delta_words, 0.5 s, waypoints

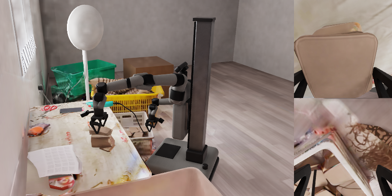R 40 1099 2231, 0 100 -4, -42 -4 -91, 89. L -281 756 1534, 0 100 -1, 21 1 98, 89. Base. Camera 859, 0 34 94, 100 0 0

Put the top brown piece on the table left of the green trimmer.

R right 0 tipaway 0 close 1 L right 1 down 1 tipaway 0 close 13
